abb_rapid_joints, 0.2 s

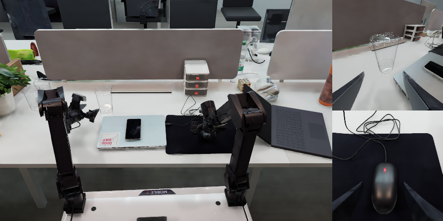R joints 11 89 40 -1 10 11, 367 -250 37, 62 -3 -78, -5 -100 1, 86. L joints 17 119 52 54 49 8, 498 319 95, 83 -52 -18, -53 -85 1, 85. Camera -623 -7 900, 80 -4 -60, -5 -100 0
T_ROB_R: MoveAbsJ [11.4,88.7,39.6,-1.4,9.9,11.3], vmax, fine, tool0;
T_ROB_R: g_MoveTo 86.4;
T_ROB_L: MoveAbsJ [16.5,118.5,52.0,54.0,48.6,8.5], vmax, fine, tool0;
T_ROB_L: g_MoveTo 85.2;

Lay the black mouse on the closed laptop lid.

T_ROB_R: MoveAbsJ [11.6,91.6,37.9,3.6,10.9,12.0], vmax, fine, tool0;
T_ROB_L: g_MoveTo 86.3;
